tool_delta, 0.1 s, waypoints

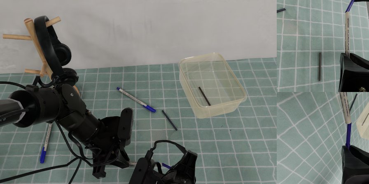R 78 532 159, 24 81 54, 40 -59 70, 6. L -54 537 193, 49 85 -22, -7 -21 -98, 8. Camera 641, -3 80 60, 100 4 0

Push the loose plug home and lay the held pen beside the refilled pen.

R502494496501503499494 L500501500499500500492
